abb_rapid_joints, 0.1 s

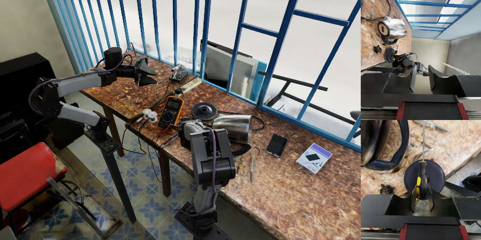R joints 53 86 50 -56 41 94, 209 -186 69, 51 -42 -75, -65 -76 -2, 31. L joints 1 50 37 9 53 -90, 252 166 322, 61 -79 -4, 7 0 100, 34. Camera -278 -458 853, 54 48 -70, 67 -75 0
T_ROB_R: MoveAbsJ [52.6,86.5,50.4,-55.5,41.4,94.1], vmax, fine, tool0;
T_ROB_R: g_MoveTo 30.9;
T_ROB_L: MoveAbsJ [0.7,50.4,37.4,8.6,53.1,-89.8], vmax, fine, tool0;
T_ROB_L: g_MoveTo 34.3;

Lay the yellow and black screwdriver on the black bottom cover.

T_ROB_R: MoveAbsJ [52.7,87.0,48.9,-52.7,41.4,93.7], vmax, fine, tool0;
T_ROB_R: g_MoveTo 0.3;
T_ROB_L: g_MoveTo 35.3;
